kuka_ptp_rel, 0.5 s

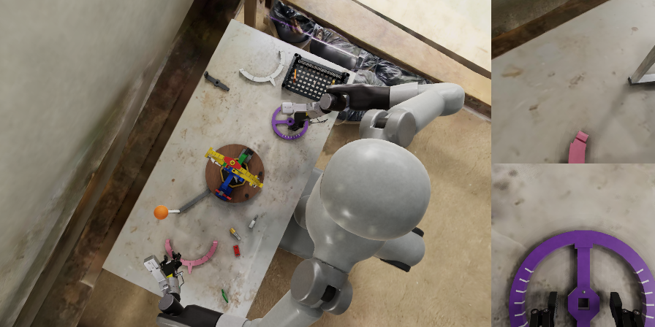R joints -47 46 2 -115 27 32 9, 237 -295 22, 44 24 -86, 46 -89 -1, 56. L joints -21 53 29 -54 -24 14 -52, 453 432 47, 44 -41 -80, -61 -79 7, 28. Camera 256 127 1434, 6 -12 -99, -91 -42 0

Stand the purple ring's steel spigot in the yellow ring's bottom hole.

R: PTP_REL {A1 0.55, A2 -0.40, A3 -0.41, A4 0.41, A5 -0.19, A6 0.12, A7 -0.25}
R: GRIP(0.0)
L: GRIP(27.9)
